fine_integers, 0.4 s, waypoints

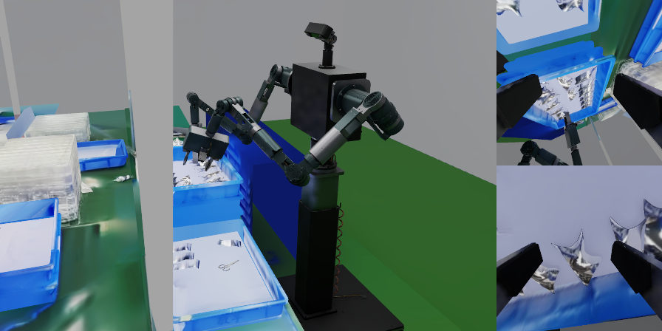R 449 -400 212, 0 4 -100, -38 -93 -4, 80. L 556 29 342, 25 -44 -86, 93 -14 34, 80. Camera 947 1675 949, -32 -88 -34, -94 34 0
44896,-40038,21168,-30408,5953,146,8000,55564,2909,34160,20402,16351,-1111,8000

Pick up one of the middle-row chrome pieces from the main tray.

48263,-35587,20575,-27488,12806,453,8000,55573,2891,34181,20411,16348,-1097,8000
